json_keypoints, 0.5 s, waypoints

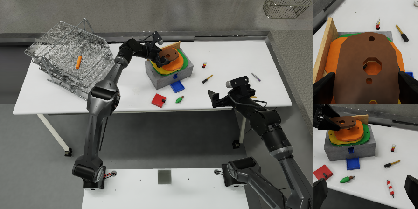R 258 -219 288, 83 26 -49, 30 -95 1, 96. L 533 -14 172, 34 -71 -62, -90 -43 0, 76. Camera -141 47 895, 49 -2 -87, -3 -100 1
{"right": {"points": [157.9, -250.3, 346.4, 240.4, -163.9, 287.1, 275.4, -274.9, 288.2]}, "left": {"points": [492.0, 71.7, 246.0, 489.3, -34.3, 172.1, 575.8, 6.9, 171.9]}}

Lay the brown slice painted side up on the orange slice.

{"right": {"points": [159.9, -251.3, 342.1, 247.8, -170.2, 282.8, 275.3, -283.8, 283.4]}, "left": {"points": [501.0, 65.9, 237.6, 502.8, -38.0, 164.0, 580.4, -1.6, 164.3]}}
